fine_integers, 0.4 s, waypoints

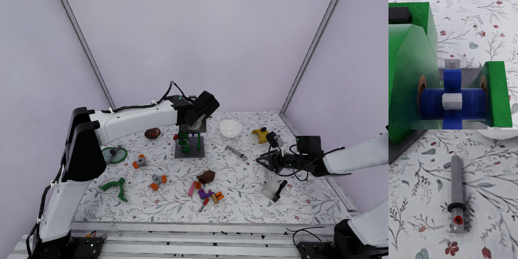R 329 -278 59, 51 68 -53, 66 -70 -26, 44. L 410 25 180, 69 3 -72, 4 -100 -1, 10. Camera -74 2 598, 74 3 -67, 2 -100 -2
32910,-27754,5932,-22372,-7006,-10549,4374,41033,2484,17984,-28951,-505,-11648,978

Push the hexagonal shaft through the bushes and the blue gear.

35434,-25293,3919,-22367,-6991,-10705,4472,41502,2351,18453,-28956,-656,-11754,0
